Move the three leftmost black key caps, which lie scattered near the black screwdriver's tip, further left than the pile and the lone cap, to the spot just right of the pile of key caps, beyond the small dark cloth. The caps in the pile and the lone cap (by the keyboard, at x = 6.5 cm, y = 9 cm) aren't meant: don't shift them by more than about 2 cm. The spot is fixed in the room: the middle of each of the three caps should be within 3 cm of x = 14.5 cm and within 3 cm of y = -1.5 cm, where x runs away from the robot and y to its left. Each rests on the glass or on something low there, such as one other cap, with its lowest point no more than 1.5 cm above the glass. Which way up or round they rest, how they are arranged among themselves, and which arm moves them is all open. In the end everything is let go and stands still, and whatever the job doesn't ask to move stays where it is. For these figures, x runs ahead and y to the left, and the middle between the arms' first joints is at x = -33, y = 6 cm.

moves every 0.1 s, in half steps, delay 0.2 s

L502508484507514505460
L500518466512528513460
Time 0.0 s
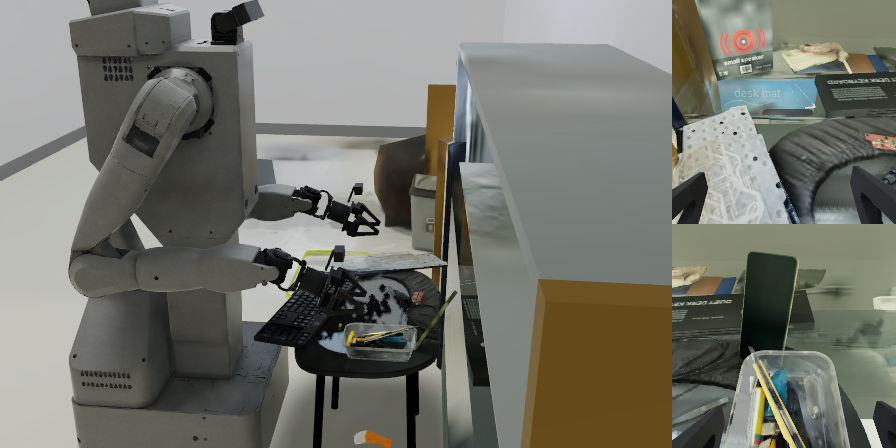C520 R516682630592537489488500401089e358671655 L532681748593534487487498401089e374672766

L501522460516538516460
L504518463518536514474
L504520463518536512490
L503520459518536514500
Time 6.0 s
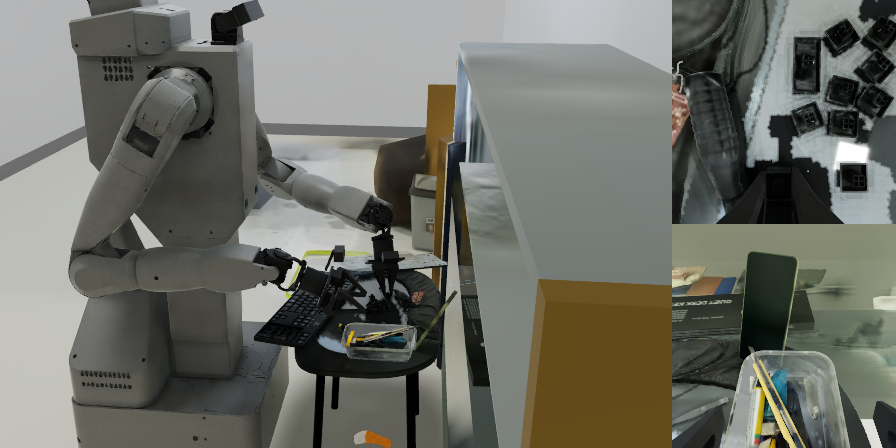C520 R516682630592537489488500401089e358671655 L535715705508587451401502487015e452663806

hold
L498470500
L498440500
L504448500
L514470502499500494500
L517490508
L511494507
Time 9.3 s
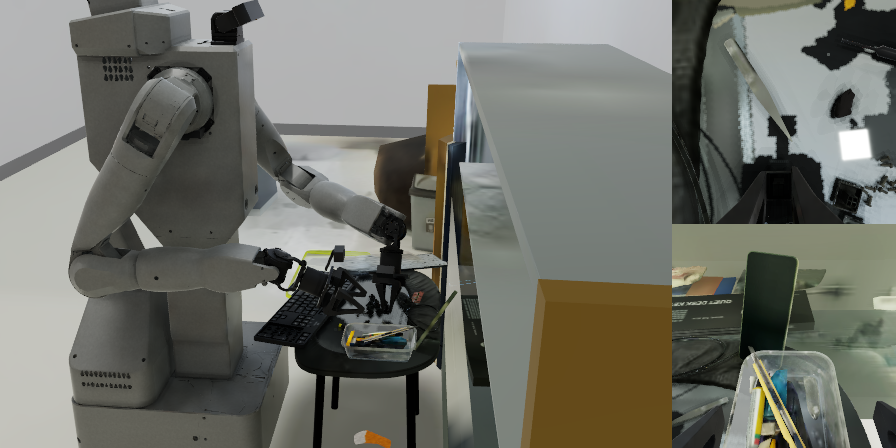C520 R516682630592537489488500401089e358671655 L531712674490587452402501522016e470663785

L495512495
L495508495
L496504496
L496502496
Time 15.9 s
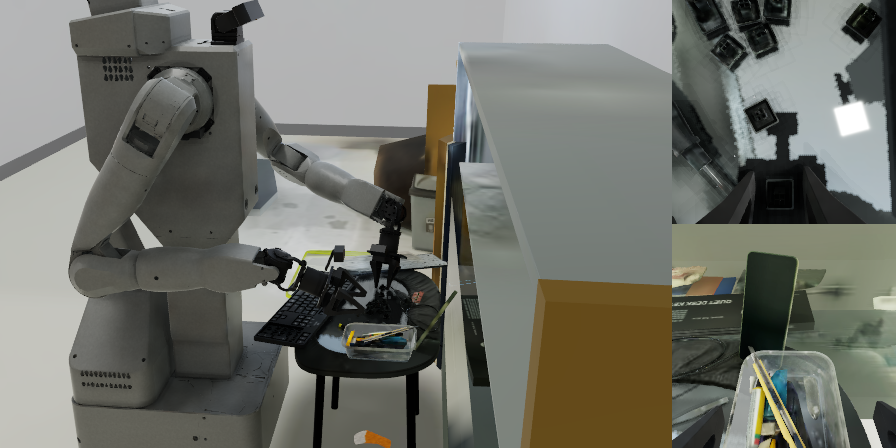C520 R516682630592537489488500401089e358671655 L531715717484588455407501536026e461653814

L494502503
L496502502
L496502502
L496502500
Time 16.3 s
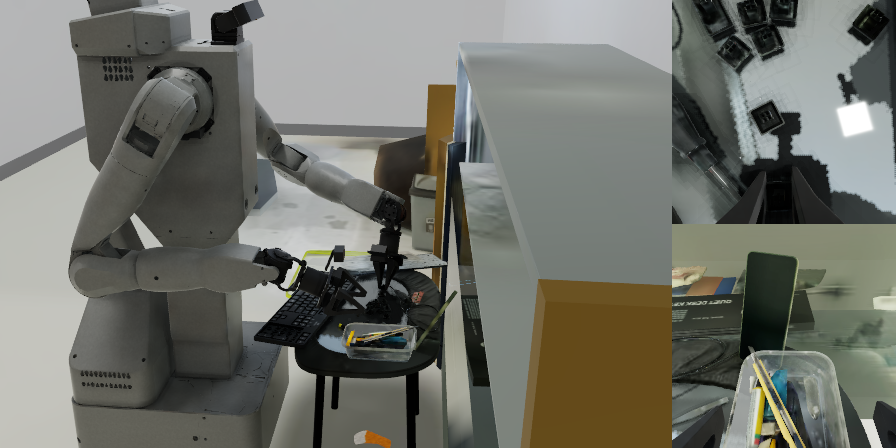C520 R516682630592537489488500401089e358671655 L532715716484588454407502536016e461653814

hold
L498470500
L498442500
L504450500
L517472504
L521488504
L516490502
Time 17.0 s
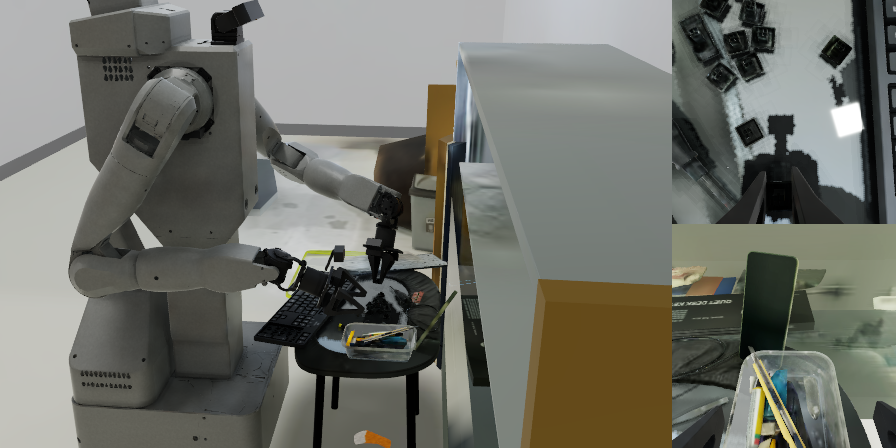C520 R516682630592537489488500401089e358671655 L528710715482587455407500538016e461653815

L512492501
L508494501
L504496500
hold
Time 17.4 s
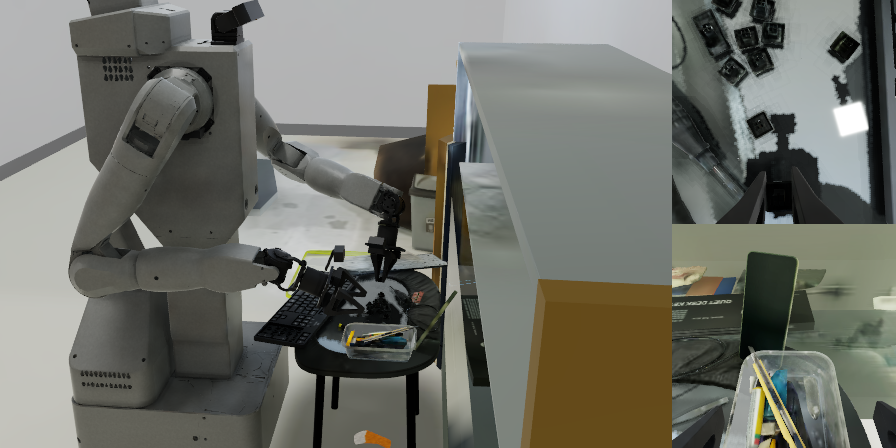C520 R516682630592537489488500401089e358671655 L530709716483588455407501537016e462652815

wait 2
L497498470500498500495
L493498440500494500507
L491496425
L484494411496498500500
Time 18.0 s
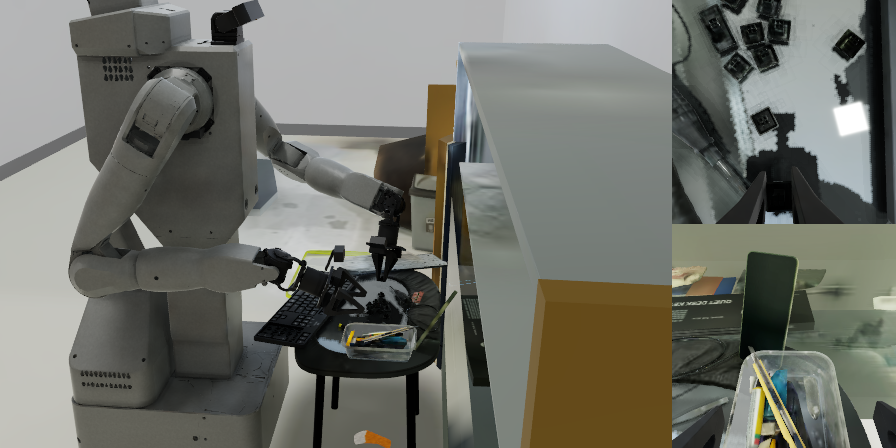C520 R516682630592537489488500401089e358671655 L531709715484588455406501534016e462653814

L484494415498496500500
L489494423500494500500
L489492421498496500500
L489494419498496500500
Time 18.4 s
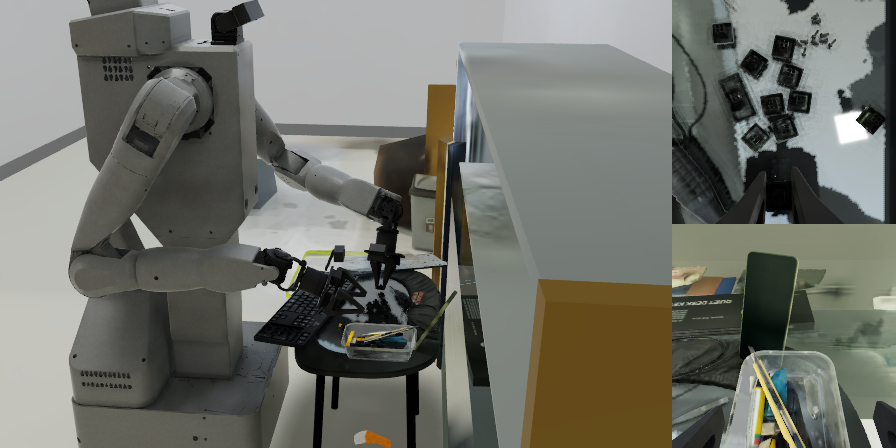C520 R516682630592537489488500401089e358671655 L529709700486588454405500530016e464657806

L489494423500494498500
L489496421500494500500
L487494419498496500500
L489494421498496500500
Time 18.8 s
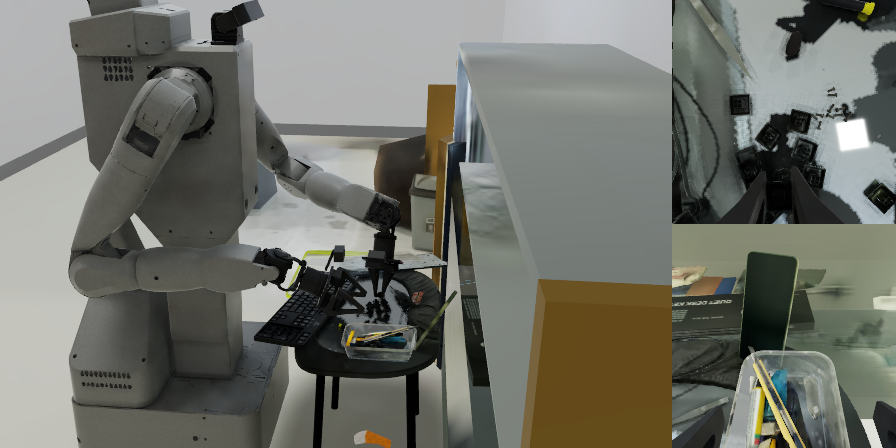C520 R516682630592537489488500401089e358671655 L527707686488588454403500526016e466661796

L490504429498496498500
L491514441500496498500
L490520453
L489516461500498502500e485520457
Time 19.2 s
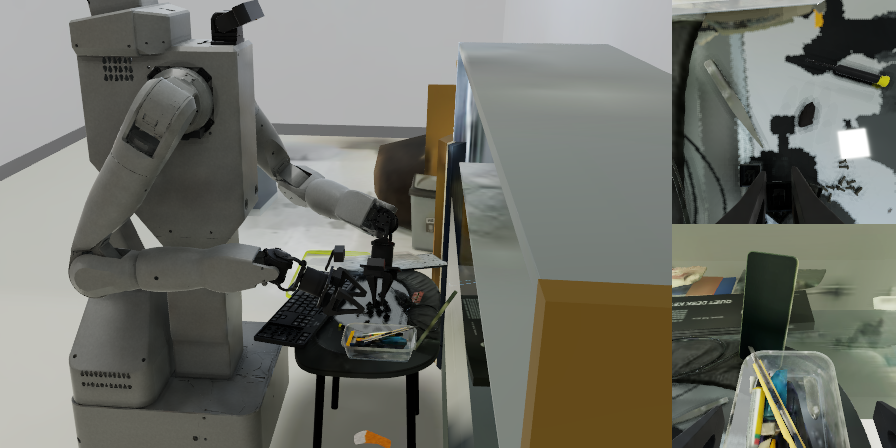C520 R516682630592537489488500401089e358671655 L525707673490587452403501523016e468664786

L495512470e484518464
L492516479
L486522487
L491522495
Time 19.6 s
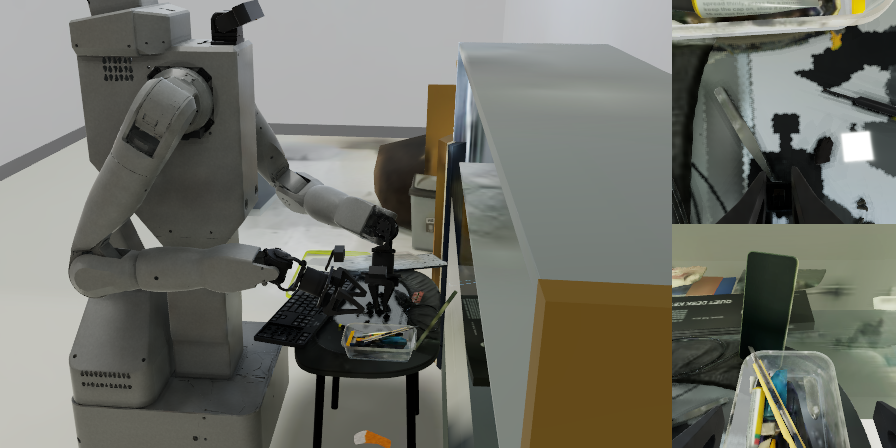C520 R516682630592537489488500401089e358671655 L526710666492588452402502521016e466666780

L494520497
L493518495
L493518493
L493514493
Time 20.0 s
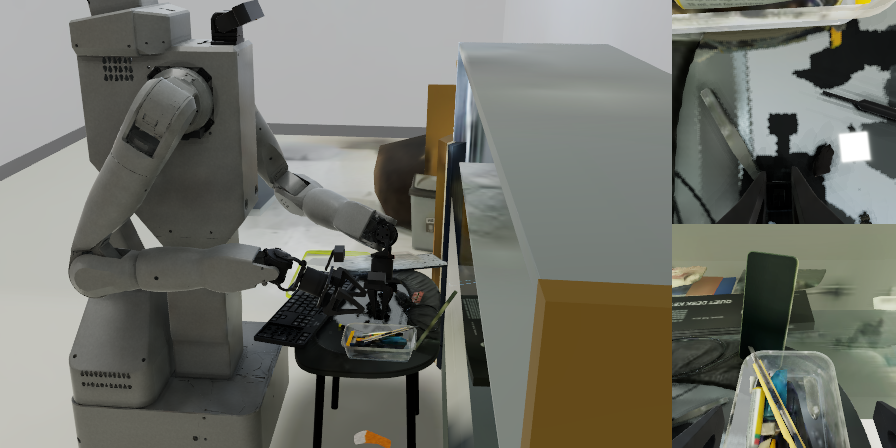C520 R516682630592537489488500401089e358671655 L525713666491588453402501520016e465667778

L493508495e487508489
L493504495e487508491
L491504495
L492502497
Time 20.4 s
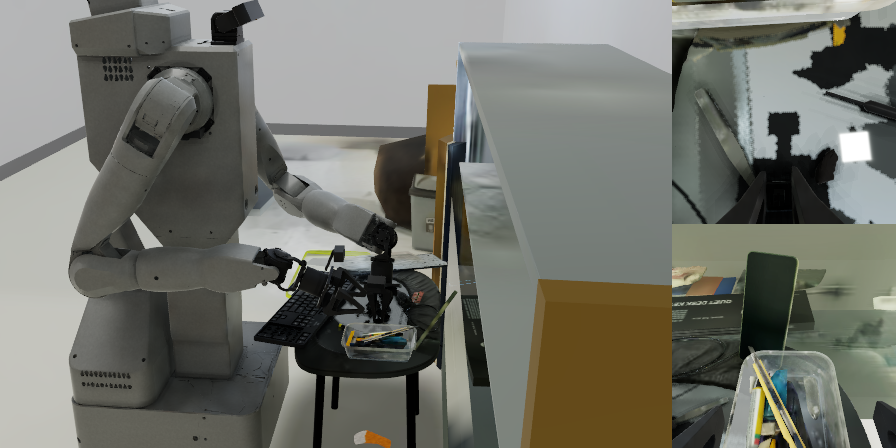C520 R516682630592537489488500401089e358671655 L525715665491588453402501520016e465668777

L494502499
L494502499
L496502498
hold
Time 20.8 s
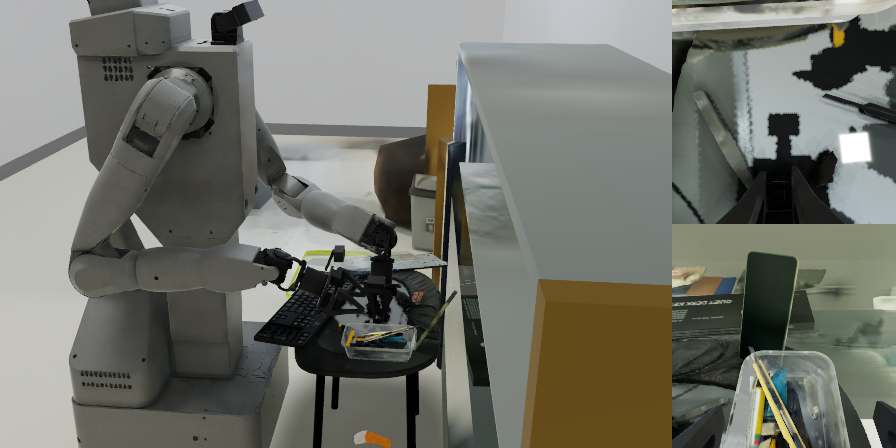C520 R516682630592537489488500401089e358671655 L525715665491587452402501521016e464668777

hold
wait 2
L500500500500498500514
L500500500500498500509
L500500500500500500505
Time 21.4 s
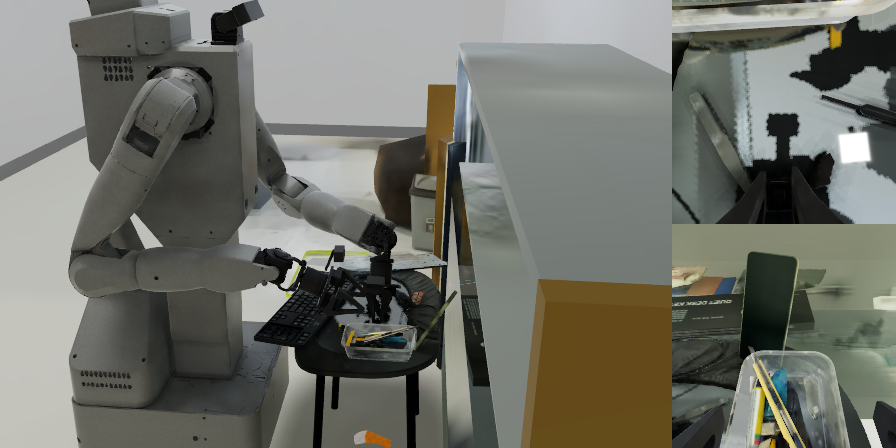C520 R516682630592537489488500401089e358671655 L524715665491587452402501521017e464669777

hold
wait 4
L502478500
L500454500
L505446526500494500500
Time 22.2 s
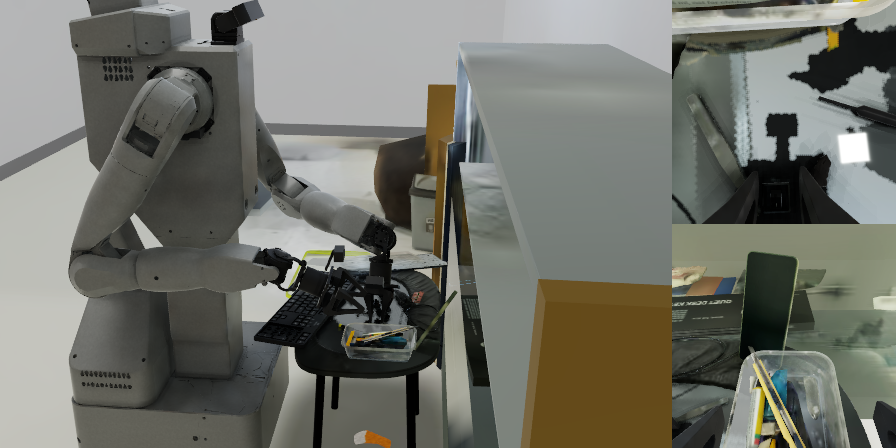C520 R516682630592537489488500401089e358671655 L524715665490587452402500521025e463669777

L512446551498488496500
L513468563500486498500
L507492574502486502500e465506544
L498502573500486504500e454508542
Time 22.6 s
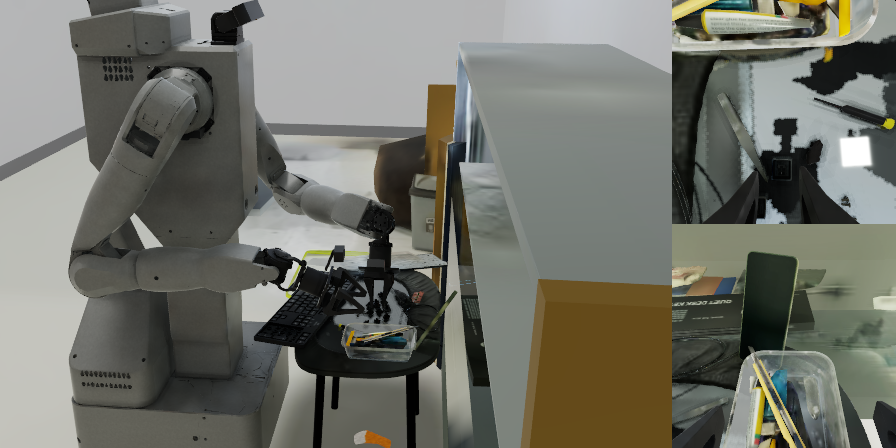C520 R516682630592537489488500401089e358671655 L526704669494587451401503516025e463668781

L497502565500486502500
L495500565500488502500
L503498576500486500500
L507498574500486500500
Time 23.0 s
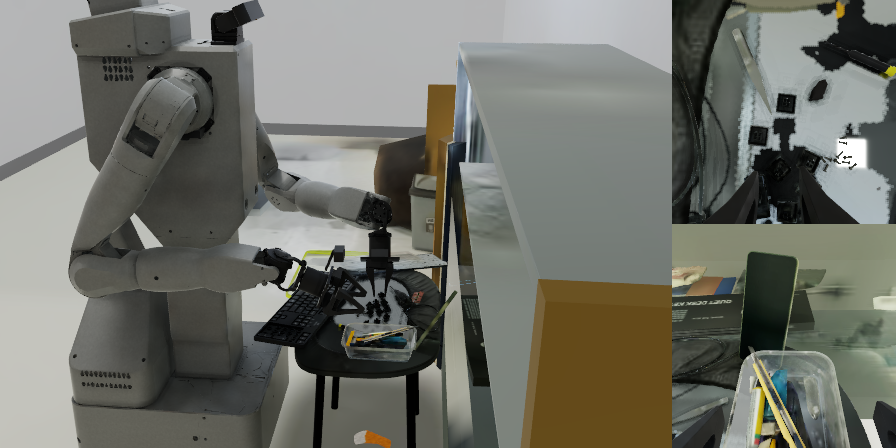C520 R516682630592537489488500401089e358671655 L527704681498587451400501507025e457668789

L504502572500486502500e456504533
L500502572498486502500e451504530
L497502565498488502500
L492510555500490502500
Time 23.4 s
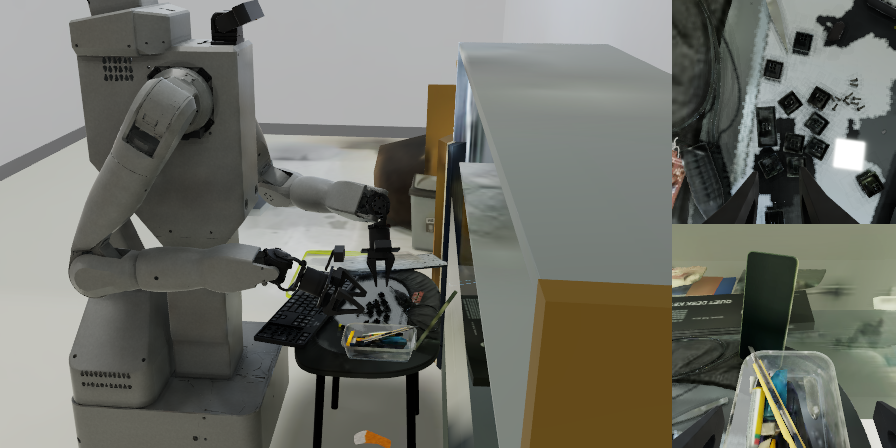C520 R516682630592537489488500401089e358671655 L530703696503587451400502496025e451668797

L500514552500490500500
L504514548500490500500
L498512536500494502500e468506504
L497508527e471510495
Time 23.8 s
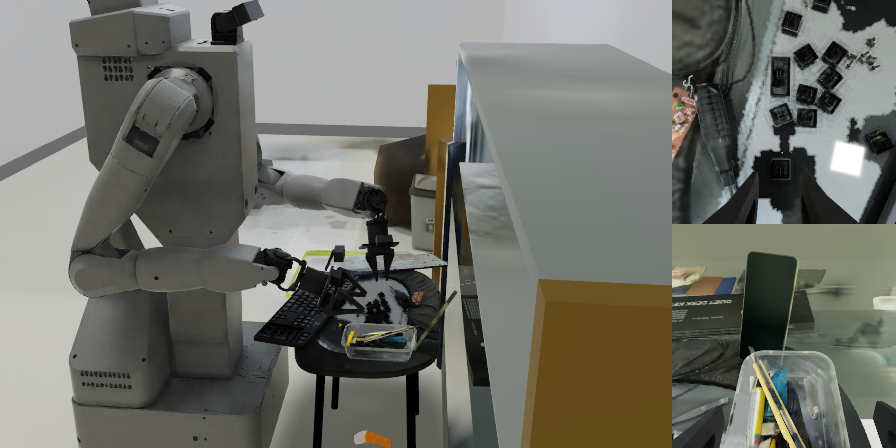C520 R516682630592537489488500401089e358671655 L531704707507587451401502488025e444668801

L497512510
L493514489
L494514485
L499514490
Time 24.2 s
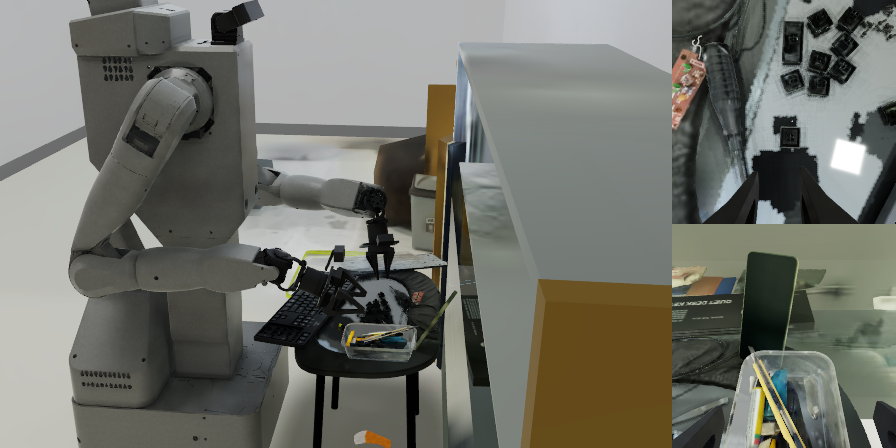C520 R516682630592537489488500401089e358671655 L531706712509587452401502486025e440669802

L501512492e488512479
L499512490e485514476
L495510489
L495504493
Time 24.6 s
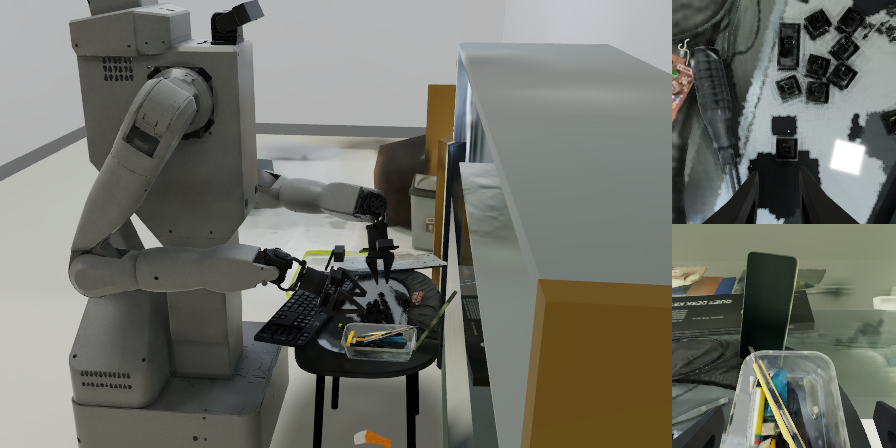C520 R516682630592537489488500401089e358671655 L532709710508587452401502486025e439670799

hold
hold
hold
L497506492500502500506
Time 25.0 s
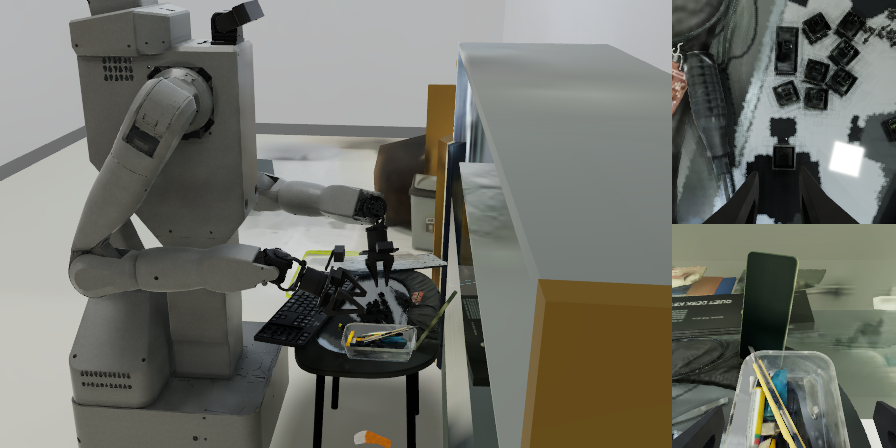C520 R516682630592537489488500401089e358671655 L531710709508587451401501486025e438672797

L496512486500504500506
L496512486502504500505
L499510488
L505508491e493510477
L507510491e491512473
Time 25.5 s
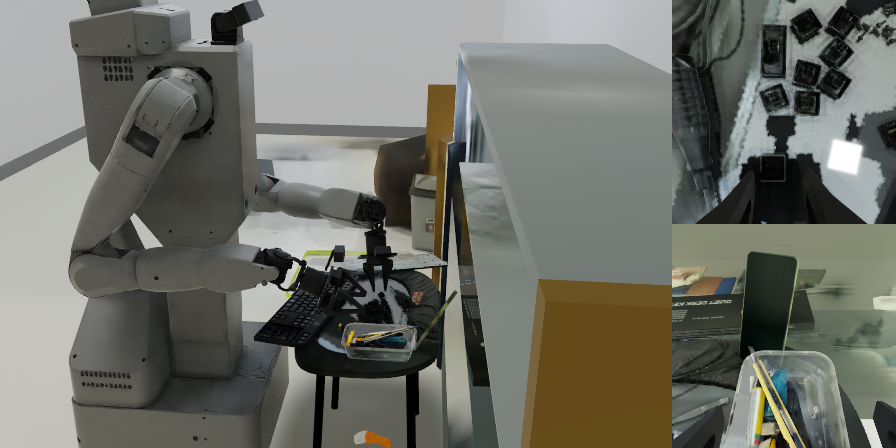C520 R516682630592537489488500401089e358671655 L529713707506587452401500488030e438672796

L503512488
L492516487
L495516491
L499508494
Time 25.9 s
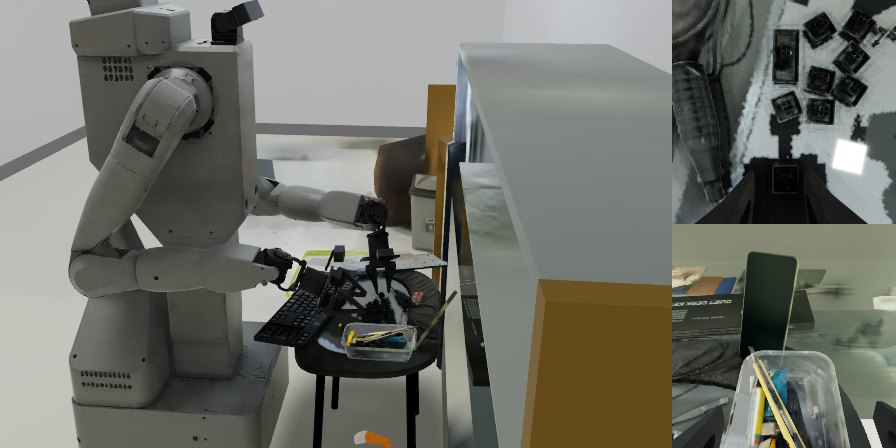C520 R516682630592537489488500401089e358671655 L531714706507587452401502488030e438673792

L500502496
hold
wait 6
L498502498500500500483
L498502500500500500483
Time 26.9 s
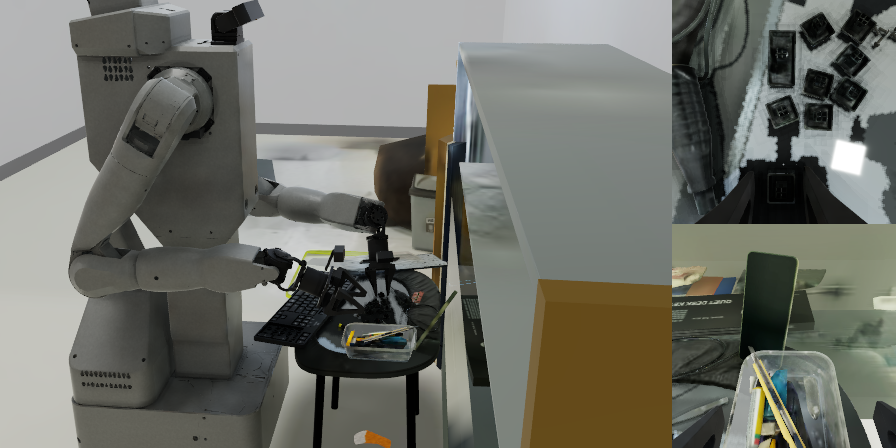C520 R516682630592537489488500401089e358671655 L531715705507587452401501488030e437674791

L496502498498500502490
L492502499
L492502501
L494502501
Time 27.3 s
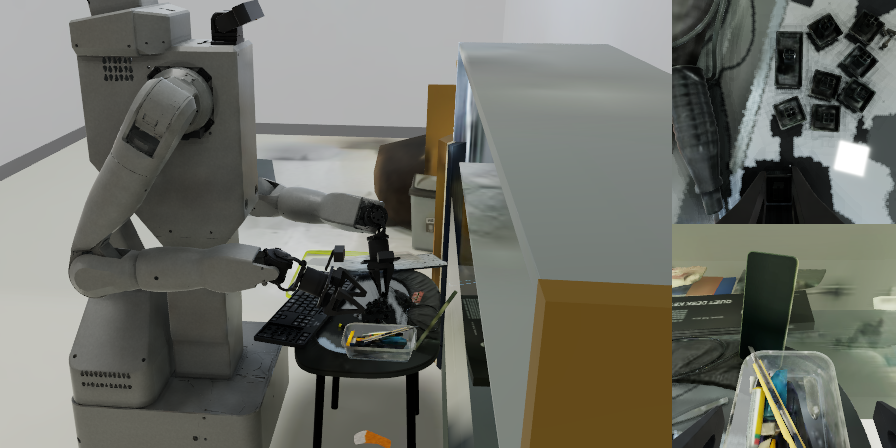C520 R516682630592537489488500401089e358671655 L532715705509587452401503487016e437674791

L494502501
L494502501
L496472500
L498442500
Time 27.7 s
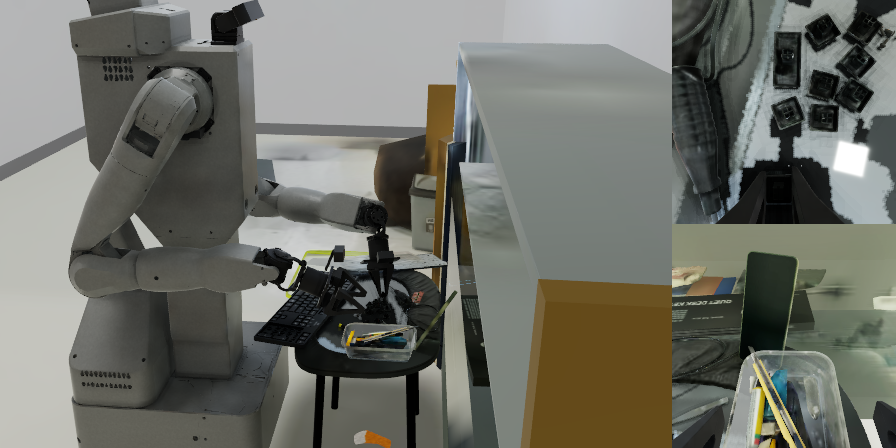C520 R516682630592537489488500401089e358671655 L532715705508587451401502488016e437674791

L506450501
L519470506501500494500
L523486509501498494500
L521490508501498494500
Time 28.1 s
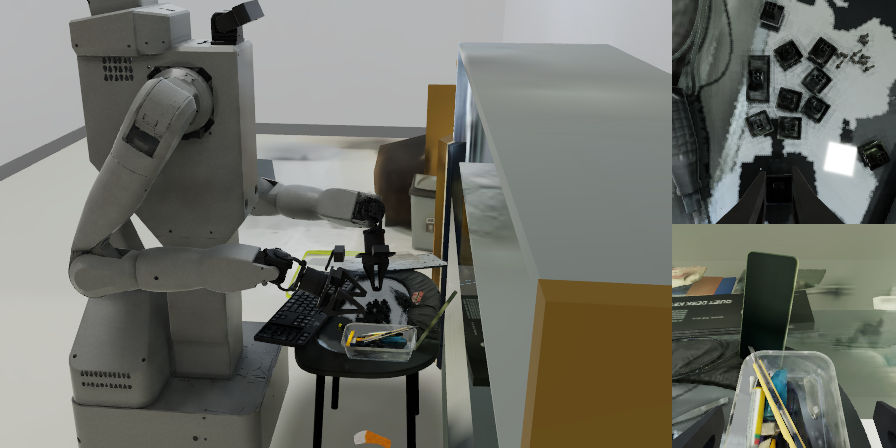C520 R516682630592537489488500401089e358671655 L527710703504587450401498489016e437674792

L519490506501498494500
L519490506
L515490504
L510492503
